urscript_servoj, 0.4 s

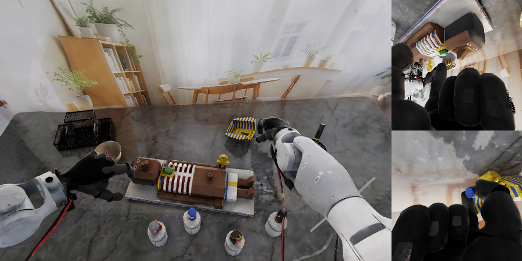R joints -54 -68 55 -44 -46 3 -2, 655 -245 45, 31 58 -75, -88 48 0, 11, tips -6 -140 212, 3 -149 191, -6 -114 116, 1 -118 100, 4 -112 83. L joints 64 -15 -26 -107 35 -7 19, 395 182 151, -13 -56 -82, 94 -34 8, 43, tips -24 141 199, -14 189 192, -14 134 98, -5 130 90, 3 129 80. Camera 93 -19 711, 66 1 -75, -1 -100 -2
servoj([-0.9381, -1.1904, 0.9536, -0.7755, -0.8077, 0.0604, -0.0362]) # right
rq_move(227) # right
set_thumb([-0.006, -0.140, 0.212]) # right
set_index([0.003, -0.149, 0.191]) # right
set_middle([-0.006, -0.114, 0.116]) # right
set_ring([0.001, -0.118, 0.100]) # right
set_little([0.004, -0.112, 0.083]) # right
servoj([1.1119, -0.2570, -0.4608, -1.8720, 0.6100, -0.1182, 0.3338]) # left
rq_move(136) # left
set_thumb([-0.024, 0.141, 0.199]) # left
set_index([-0.014, 0.189, 0.192]) # left
set_middle([-0.014, 0.134, 0.098]) # left
set_ring([-0.005, 0.130, 0.090]) # left
set_little([0.003, 0.129, 0.080]) # left

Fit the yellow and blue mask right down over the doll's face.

servoj([-0.9487, -1.1709, 0.9586, -0.8294, -0.8037, 0.0776, -0.0076]) # right
rq_move(255) # right
rq_move(138) # left
